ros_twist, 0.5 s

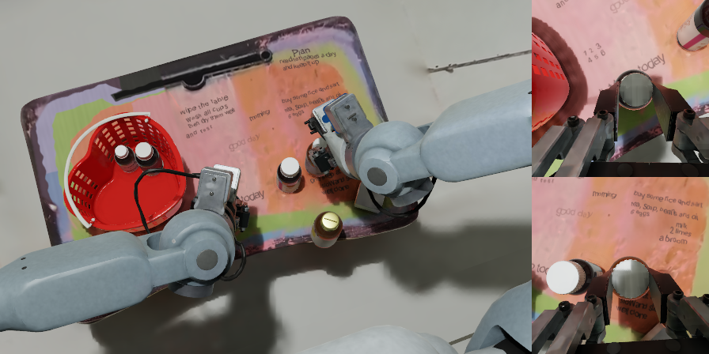R 413 -173 109, 40 11 -91, 26 -97 0, 32. L 377 6 99, 37 -21 -91, -50 -87 -1, 28. Camera 109 32 1204, 25 -9 -96, -33 -94 0

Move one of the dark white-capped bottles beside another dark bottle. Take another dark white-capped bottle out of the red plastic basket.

right_twist: {linear: {x: 0.002, y: 0.000, z: -0.007}, angular: {x: -0.01, y: -0.01, z: 0.00}}
right_gripper: {position: 0.043}
left_twist: {linear: {x: 0.001, y: 0.000, z: -0.008}, angular: {x: -0.01, y: -0.01, z: -0.01}}
left_gripper: {position: 0.040}
